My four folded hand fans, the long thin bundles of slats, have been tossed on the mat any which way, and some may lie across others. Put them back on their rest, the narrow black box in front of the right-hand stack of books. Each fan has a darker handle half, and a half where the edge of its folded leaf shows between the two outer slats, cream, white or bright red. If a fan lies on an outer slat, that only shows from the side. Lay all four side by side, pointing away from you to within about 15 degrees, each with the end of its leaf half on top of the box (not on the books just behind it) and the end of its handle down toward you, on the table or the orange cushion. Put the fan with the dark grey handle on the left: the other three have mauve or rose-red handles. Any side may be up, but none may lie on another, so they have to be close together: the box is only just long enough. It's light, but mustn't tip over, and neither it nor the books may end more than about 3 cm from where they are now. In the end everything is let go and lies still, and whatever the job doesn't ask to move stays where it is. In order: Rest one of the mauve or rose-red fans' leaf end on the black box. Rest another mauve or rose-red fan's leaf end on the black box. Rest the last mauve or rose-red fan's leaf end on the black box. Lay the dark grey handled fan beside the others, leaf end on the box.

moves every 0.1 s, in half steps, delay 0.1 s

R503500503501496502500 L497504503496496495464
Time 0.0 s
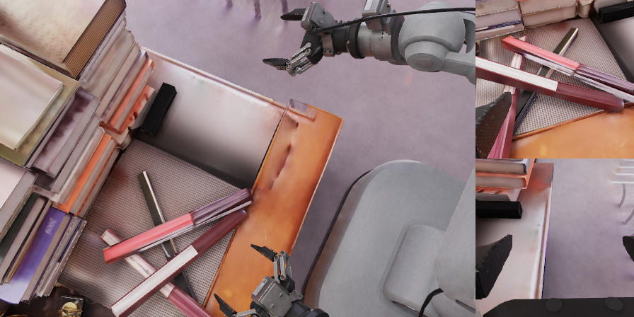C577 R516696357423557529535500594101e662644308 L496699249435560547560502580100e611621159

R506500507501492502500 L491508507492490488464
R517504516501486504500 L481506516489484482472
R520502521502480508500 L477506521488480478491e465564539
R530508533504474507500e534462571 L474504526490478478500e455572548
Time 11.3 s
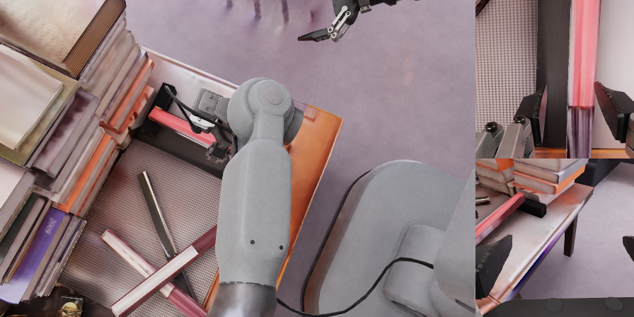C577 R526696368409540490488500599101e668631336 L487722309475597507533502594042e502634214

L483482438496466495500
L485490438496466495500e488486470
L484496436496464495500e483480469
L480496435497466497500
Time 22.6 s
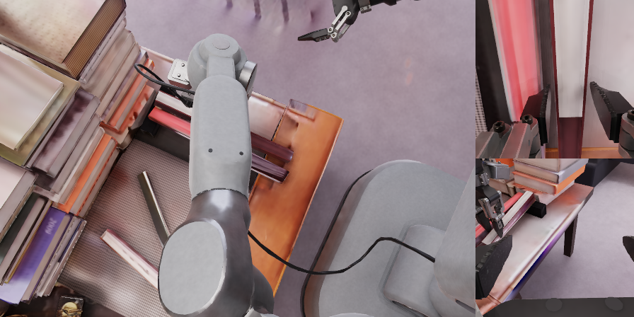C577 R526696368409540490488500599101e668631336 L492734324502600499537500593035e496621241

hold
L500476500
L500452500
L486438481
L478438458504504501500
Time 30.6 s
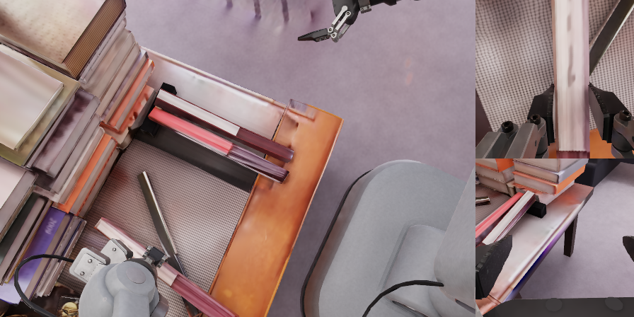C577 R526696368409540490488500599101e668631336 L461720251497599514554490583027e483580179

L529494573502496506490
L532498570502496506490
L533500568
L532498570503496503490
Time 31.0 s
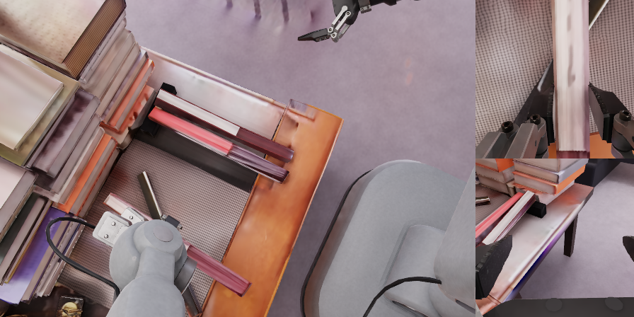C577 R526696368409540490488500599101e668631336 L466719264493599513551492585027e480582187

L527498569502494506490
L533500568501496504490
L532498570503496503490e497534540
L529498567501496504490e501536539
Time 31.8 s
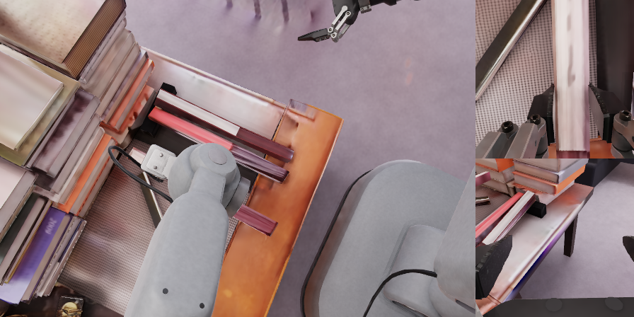C577 R526696368409540490488500599101e668631336 L477719290485598513545495589027e478593206

L526500565501494504490e509536549
L527498567501494504490e513540548
L527500567501494504490
L527500569502494506490
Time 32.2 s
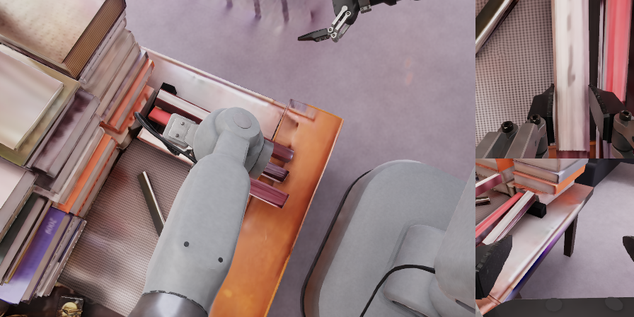C577 R526696368409540490488500599101e668631336 L482720302481598512541497591027e480599217

L527500567502494506490
L528500565501494504490
L526500565501494504490e527538551
L524500566501494504490e530544550
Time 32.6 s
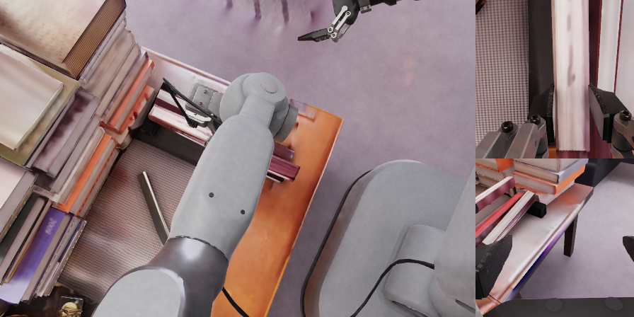C577 R526696368409540490488500599101e668631336 L488720315477597511538498593027e483604229

L527506567501492502490
L522508564501494504490
L511506540
L504512530499496502490e525530522
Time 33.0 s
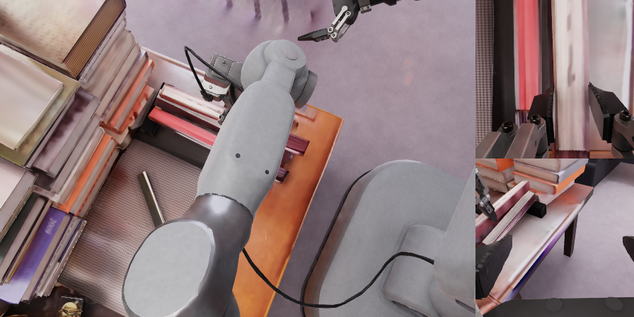C577 R526696368409540490488500599101e668631336 L493721327474596510535499594027e489611240

L500516531e529534523
L512516534500496500490
L505512526
L499512519
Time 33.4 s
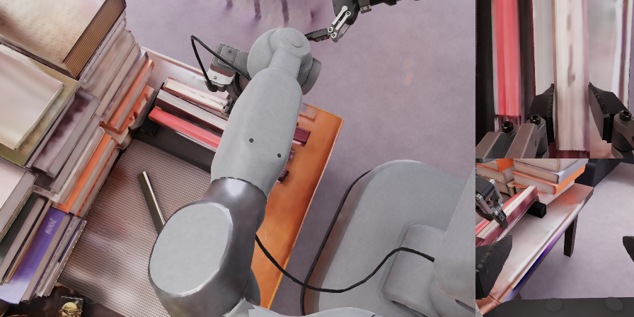C577 R526696368409540490488500599101e668631336 L494724332473596509533501594027e494615244

L497512513
L497512511e515522500
L497512511e516524500
L503512510
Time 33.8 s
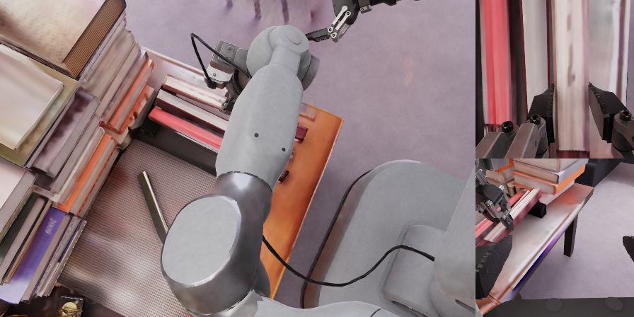C577 R526696368409540490488500599101e668631336 L493727334472596509533501594027e497618246

L499510513
L499504513
L500500506
L502498506e505508495
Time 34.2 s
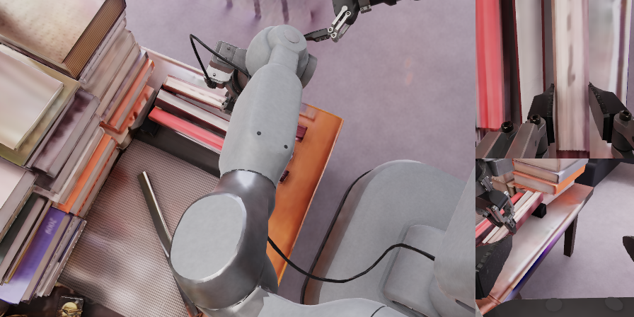C577 R526696368409540490488500599101e668631336 L493729335473596508532501595027e498620247

L502498506e505508495
hold
hold
hold
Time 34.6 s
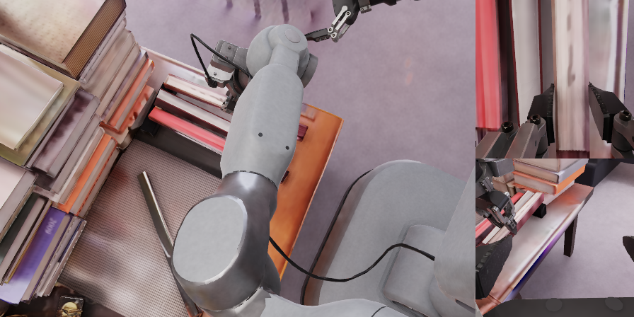C577 R526696368409540490488500599101e668631336 L493729336473596509533500595027e499621247

hold
L497508503500498500490
L497516503
L501518504502498499490
L505514503
L504514499e513520494
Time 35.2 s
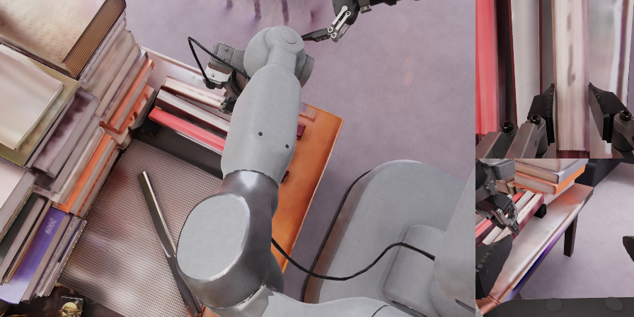C577 R526696368409540490488500599101e668631336 L492731336472596509531500595027e500622247

L501514498e514522492
L505514495
L500510494
L501510498
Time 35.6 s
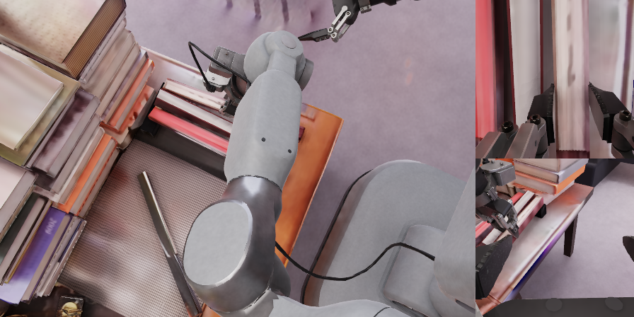C577 R526696368409540490488500599101e668631336 L492734336472596509531500595027e502625246

L502506499
hold
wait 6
L500500500500500500514
L500500500500500500508
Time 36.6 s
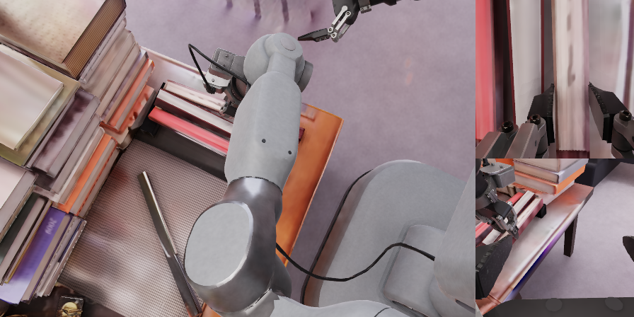C577 R526696368409540490488500599101e668631336 L492734335473596509531500595028e502625246

L500500500500500500506
hold
hold
hold
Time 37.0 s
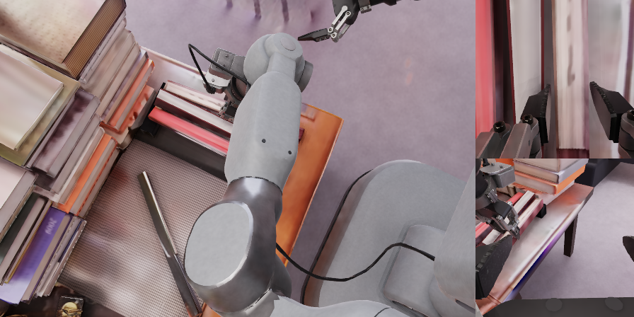C577 R526696368409540490488500599101e668631336 L492734335472596509531500595035e502625246

L500476500
L500452500
L488438478500506500500
L479438454499514498500
L470458438499518498500e457482419
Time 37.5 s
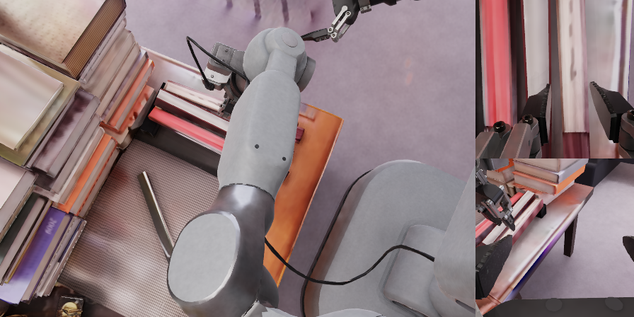C577 R526696368409540490488500599101e668631336 L491726332473596509534500594035e497622241

L473474441499520498500e467488420
L481490439499520496500
L479494437499520496500
L474498435499518498500
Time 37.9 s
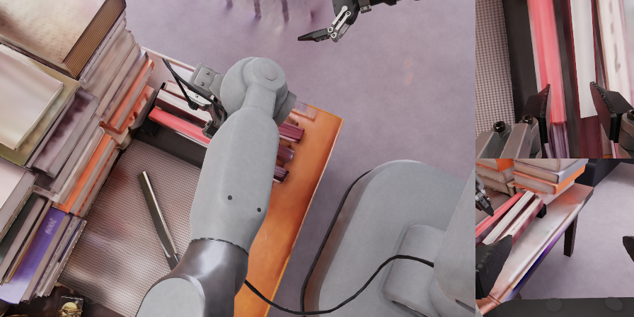C577 R526696368409540490488500599101e668631336 L486722320477597512548500588035e490618225

L473498433498518499500
L475498432498520499500
L472498435498520499500e491482430
L473500433497520497500e494482433
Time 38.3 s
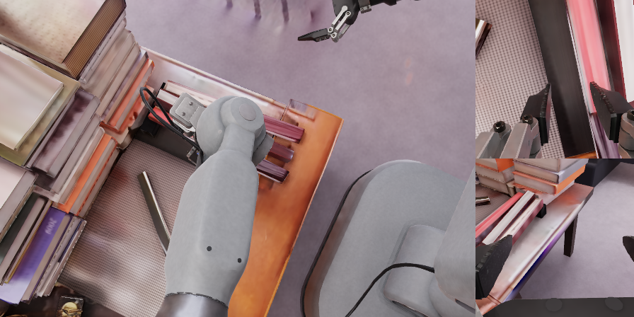C577 R526696368409540490488500599101e668631336 L481721306480597514560500580035e486613211

L476500436499518496500
L472498435498518499500
L473498433498518499500
L473498433498518499500
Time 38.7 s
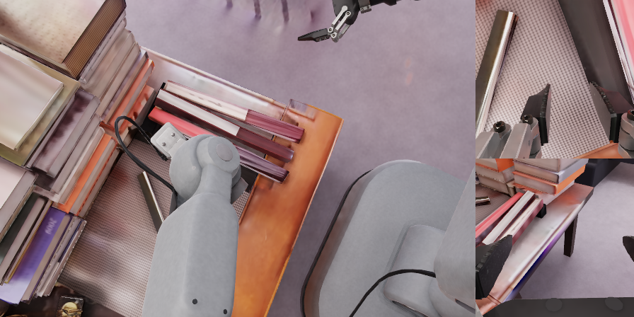C577 R526696368409540490488500599101e668631336 L476721294485598516571500570035e484607199

L473500431496518499500e487446460
L473502433496520499500e487442468
L468502430496520501500
L470508427496518499500
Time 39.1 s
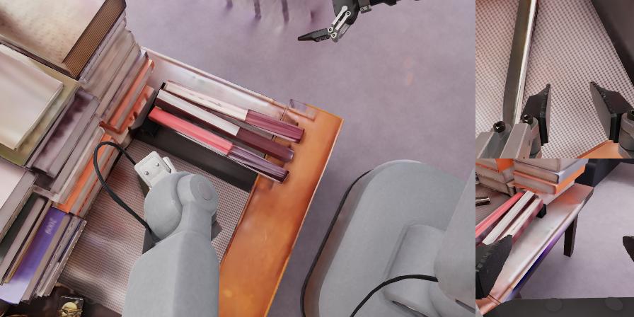C577 R526696368409540490488500599101e668631336 L471722281488598516581500559035e483599191

L476510434496518499500
L480506458498510501500e489458499
L482512464498506499500e486458510
L480514466496510501500
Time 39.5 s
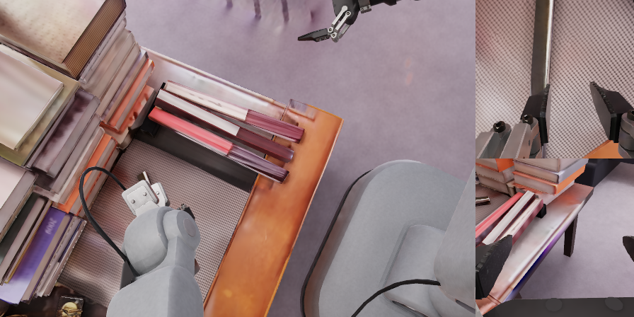C577 R526696368409540490488500599101e668631336 L468723270492598516587499550035e482592186

L480516464496510501500
L486514471498508501500
L485514475e490474515
L489512482500502500500e488472524
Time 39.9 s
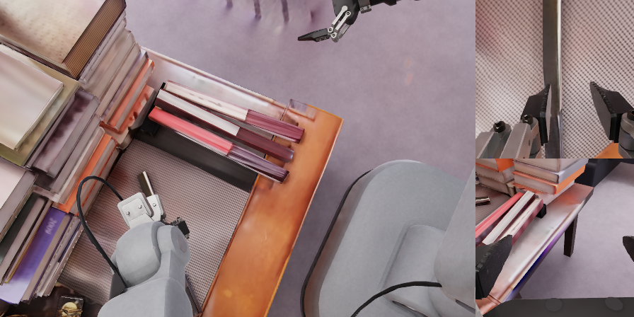C577 R526696368409540490488500599101e668631336 L465726265493599516590500544035e481589186

L489510484
L487510485498502501500
L493512490498504501500
L493512490e491488521
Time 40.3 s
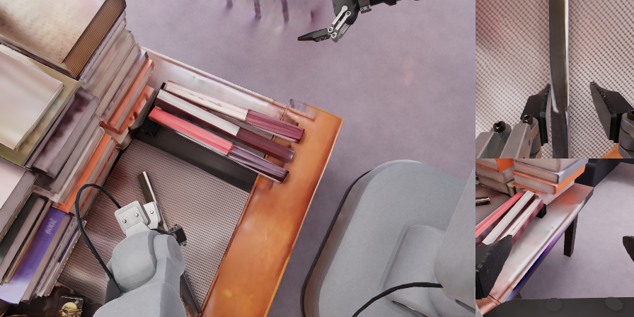C577 R526696368409540490488500599101e668631336 L464728262493599515591500542035e480586189

L496510493e490484524
L492504494
L493500498
hold
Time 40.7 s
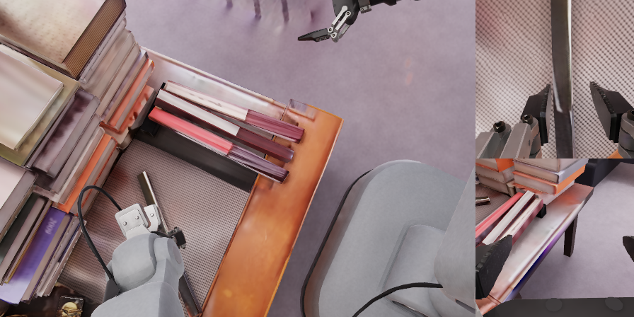C577 R526696368409540490488500599101e668631336 L464730261493599515591500541035e479585192

hold
hold
L496512499500500500520
L493524498500502500520
L496532495500502500514
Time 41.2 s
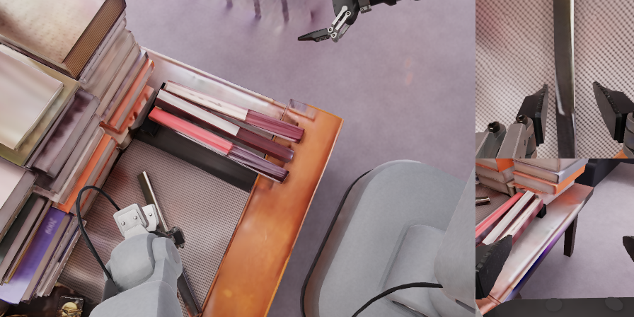C577 R526696368409540490488500599101e668631336 L463731262493599515591500541045e479585193

L500530494
L503526495e498508521
L501520498e496504522
L499514496
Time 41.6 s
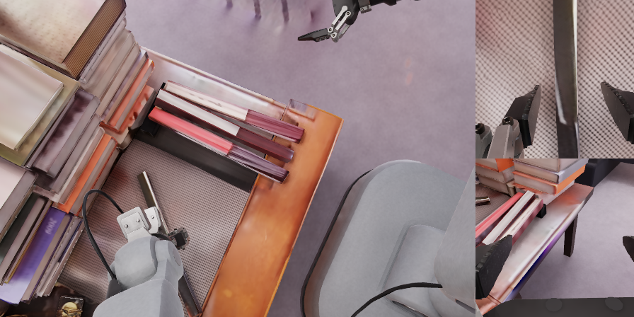C577 R526696368409540490488500599101e668631336 L463736261494599516591499540054e479588196

L498512499
L501516498
L501516498
L501514498
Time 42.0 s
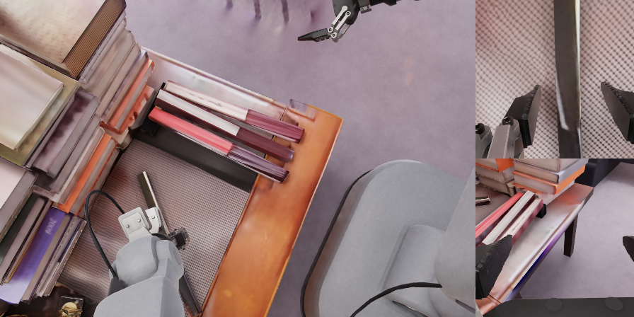C577 R526696368409540490488500599101e668631336 L463739261493599515591500540054e478589198

L502510499
L502504499
hold
hold
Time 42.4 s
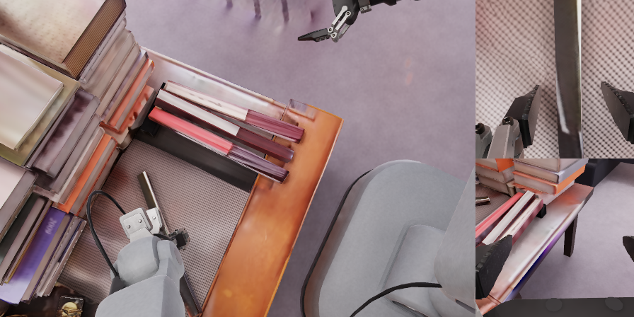C577 R526696368409540490488500599101e668631336 L463740261493599515591500540054e479590198

L502502499500500500460
L502502499500500500460
L499500498500500500460
L500500500500500500476
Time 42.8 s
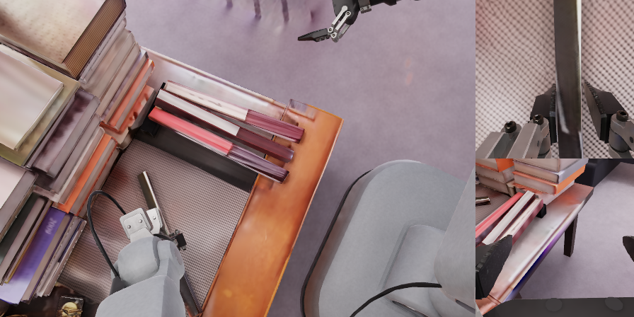C577 R526696368409540490488500599101e668631336 L463740261494599515591500540023e479590198

L500500500500500500479
L499500498500500500479
L499500498500500500479
L500476500
L500454500
L507430519502486501490
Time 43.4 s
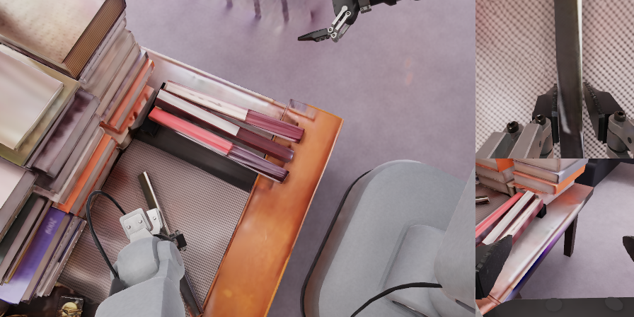C577 R526696368409540490488500599101e668631336 L463738261494599515592500540022e479588197

L520418536505472503490
L536436556507474502490
L540462564507478502490
L543484565505478503490
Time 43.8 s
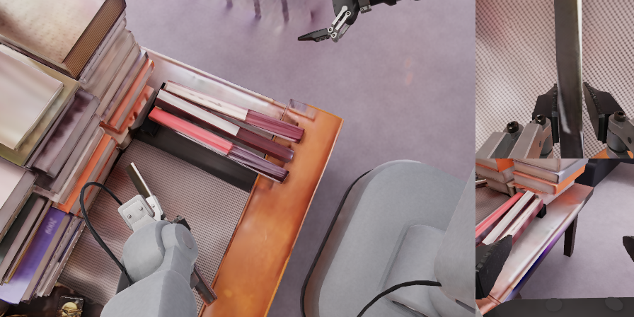C577 R526696368409540490488500599101e668631336 L466725267488598515583501556022e479584193

L545492564504478501490
L545496566506478500490
L542498563505478503490
L544500562504478501490
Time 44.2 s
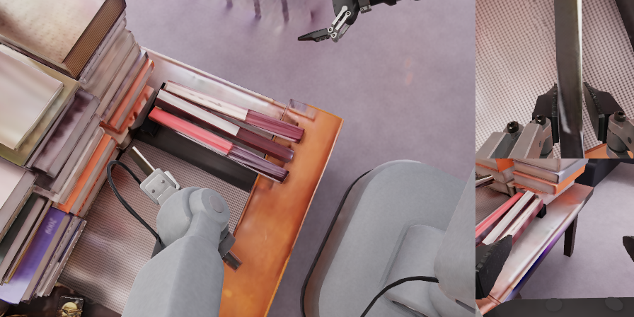C577 R526696368409540490488500599101e668631336 L473724279483597516571501570022e478589199

L544500562504478501490e509550533
L540500562503478503490e512554536
L540504562504478501490
L526502543504486501490
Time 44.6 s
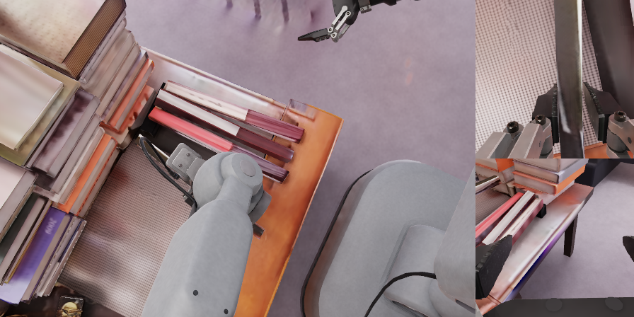C577 R526696368409540490488500599101e668631336 L481724290478597515559501581022e480598206

L513506532502490501490
L510508530501488502490
L514506536501490502490
L512506528500492500490
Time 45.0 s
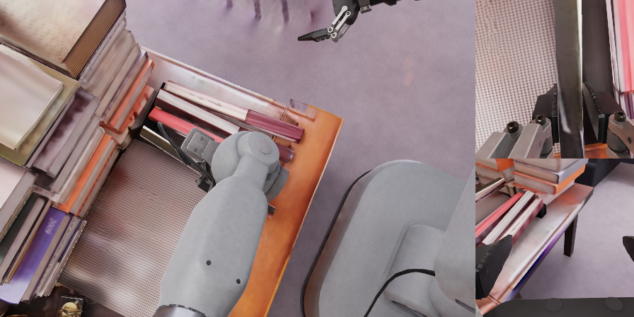C577 R526696368409540490488500599101e668631336 L484725297476596514551500586022e481603213

L504504515
L499504513
L497506511e505514505
L500508515e508516506
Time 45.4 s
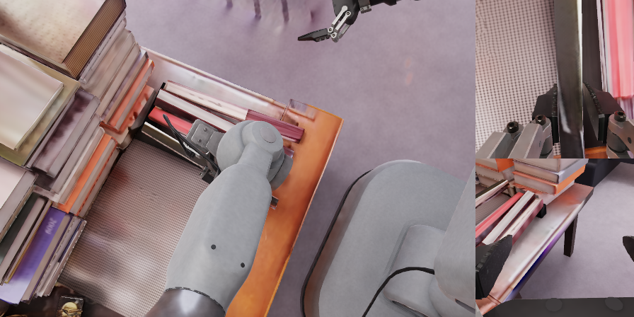C577 R526696368409540490488500599101e668631336 L485727300476596513549500587022e482605216

L497508513
L498508515
L498508515
L501504510
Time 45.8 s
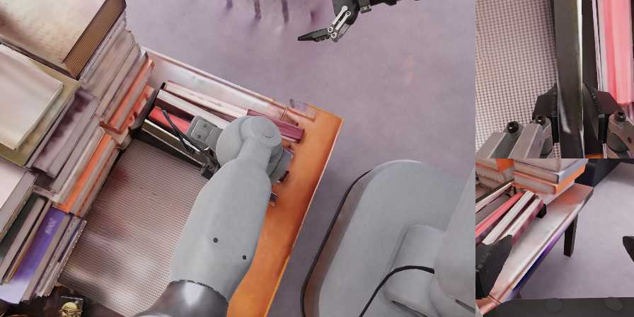C577 R526696368409540490488500599101e668631336 L485729303476596513549501587022e483608218

L500500506
L501498504
L501498504
L501498504
L501498504
L501500504
hold
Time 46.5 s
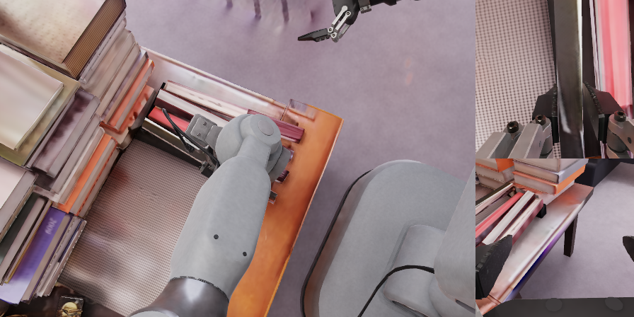C577 R526696368409540490488500599101e668631336 L484729303476596513549500587022e484608218

hold
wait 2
L500510500
L501518502
L498520501
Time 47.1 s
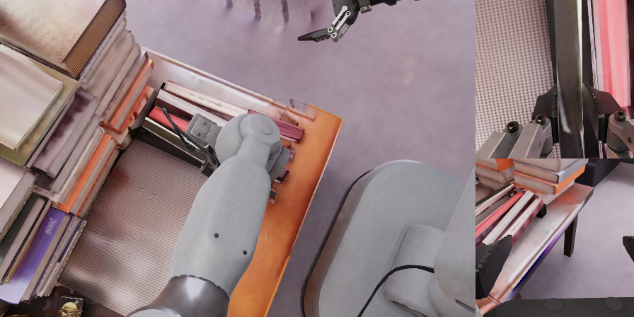C577 R526696368409540490488500599101e668631336 L485730304476596514549500587022e484609219

L498516499
L499514498
L502514501
L502512501
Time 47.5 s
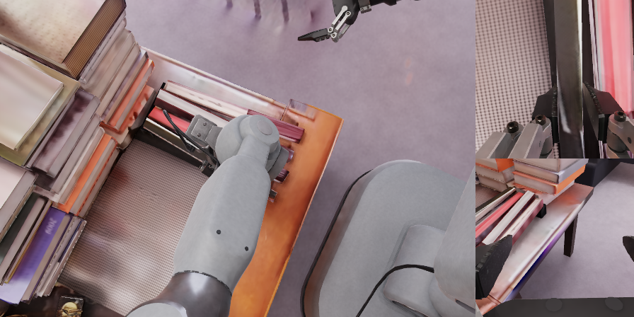C577 R526696368409540490488500599101e668631336 L485733305476596514549500587022e485610220

L500510500
L498510499
L499508498
L499504498e505508495
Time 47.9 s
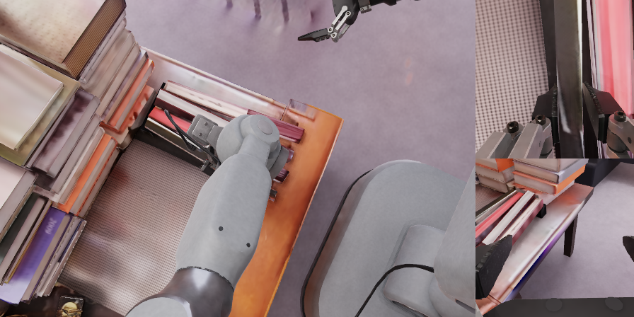C577 R526696368409540490488500599101e668631336 L485734305476596514549500587022e485611221

Le503508495
L499502496
L494502493
L494500493
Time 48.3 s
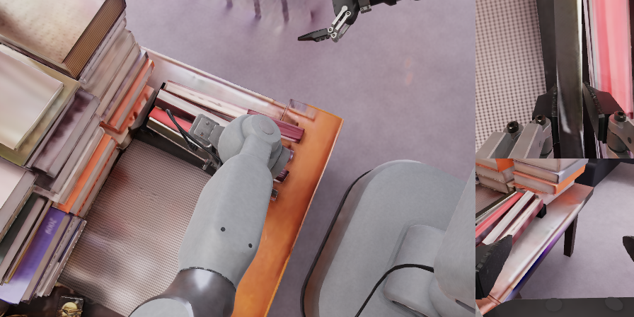C577 R526696368409540490488500599101e668631336 L485735306476596514549500587022e486612221

L496500495
hold
hold
L500500500500500500514
